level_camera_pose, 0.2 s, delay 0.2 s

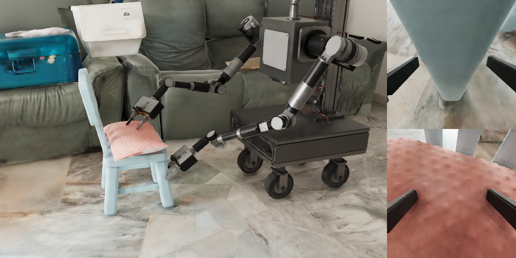R -301 658 1862, -58 61 -53, -68 0 74, 82. L -133 868 1741, -76 60 -24, -26 6 96, 82. Base. Camera 719, 0 34 94, 100 0 0
R425664715442561447432500574082 L467717685424560476474506596082 B500500500

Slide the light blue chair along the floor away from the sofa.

R425666715442562447433500574082 L465718685
